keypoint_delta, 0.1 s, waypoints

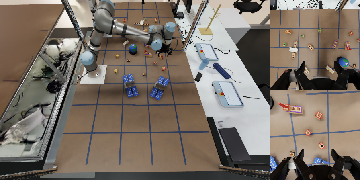R 265 822 840, 1 100 1, 100 -1 -7, 88. L 80 594 1388, 17 99 -1, 3 -1 -100, 88. Camera 991, -1 87 49, 100 1 0

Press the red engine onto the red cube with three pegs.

R514546486499499483499500515
